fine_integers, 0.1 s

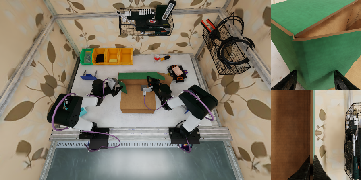R 361 -75 168, 88 48 -1, 1 0 100, 3. L 335 142 109, 61 -70 -37, -76 -65 0, 48. Camera -114 -4 840, 49 3 -87, 0 -100 -4
36064,-7478,16847,9438,15764,15649,263,33450,14189,10877,20722,-9508,14016,4779

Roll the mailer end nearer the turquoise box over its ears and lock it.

36033,-7374,16659,9439,15916,15694,0,34664,13872,11369,22385,-6706,15462,4849
